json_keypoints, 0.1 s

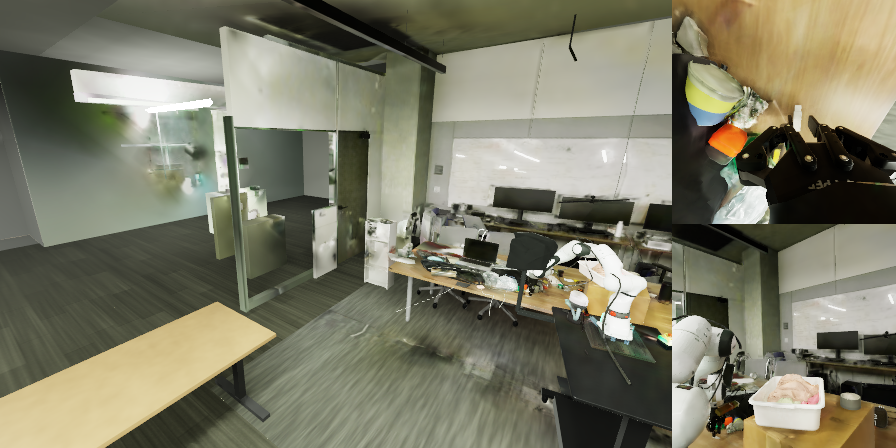R 460 481 30, 1 1 -100, -99 -12 -1, 34. Camera -2624 679 1383, 83 50 -26, 52 -86 0
{"arm": {"points": [459.3, 479.8, 149.7, 487.2, 483.7, 29.9, 433.6, 477.4, 29.4]}}

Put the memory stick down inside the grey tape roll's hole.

{"arm": {"points": [457.9, 478.4, 151.8, 484.9, 481.4, 31.9, 431.5, 475.1, 31.8]}}
